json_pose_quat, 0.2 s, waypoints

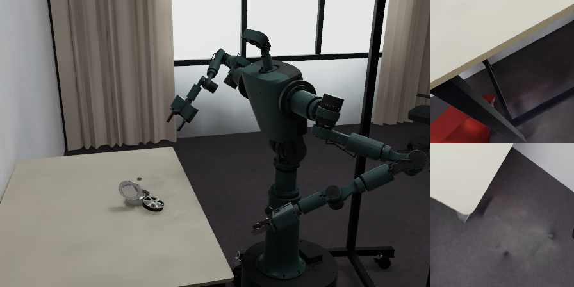R 431 -537 119, 56 -6 -83, 33 -90 29, 86. L 476 509 66, 84 -29 -46, -47 -82 -34, 86. Base. Camera 1097 1657 844, -36 -87 -34, -92 38 0
{"right": {"position": [0.431, -0.537, 0.119], "rotation": [0.094, 0.934, 0.205, 0.278], "gripper": 0.086}, "left": {"position": [0.476, 0.509, 0.066], "rotation": [0.014, -0.798, 0.303, -0.520], "gripper": 0.086}, "base": [0.000, 0.000, 0.000]}

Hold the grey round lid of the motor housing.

{"left": {"position": [0.498, 0.477, 0.106], "rotation": [-0.024, -0.751, 0.377, -0.541]}}
